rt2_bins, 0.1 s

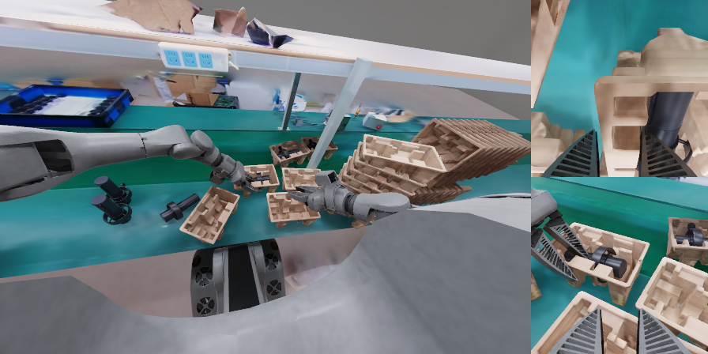R 211 -250 191, 68 29 -67, 39 -92 0, 39. L 321 -105 99, -1 -64 -77, 100 -1 -1, 46. Base. Head -14 51. Camera -110 11 704, 61 -23 -76, -21 -97 12

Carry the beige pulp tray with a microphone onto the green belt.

0 128 128 128 128 128 128 173 128 128 127 128 128 128 252 128 128 128 128 128
